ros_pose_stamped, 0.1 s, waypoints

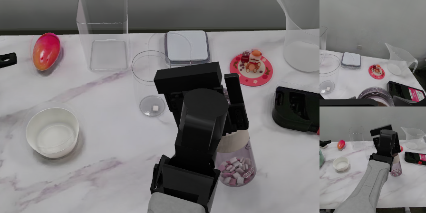R 301 -233 223, 82 -52 -25, -43 -84 34, 66. Camera -71 8 813, 55 -20 -81, -34 -94 0
pose: {position: {x: 0.3007, y: -0.2332, z: 0.2230}, orientation: {x: 0.785, y: -0.083, z: 0.549, w: 0.273}}
gripper: {position: 0.0658}

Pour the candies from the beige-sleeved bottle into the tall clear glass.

pose: {position: {x: 0.3452, y: -0.2291, z: 0.2393}, orientation: {x: 0.815, y: 0.054, z: 0.487, w: 0.308}}
gripper: {position: 0.0248}
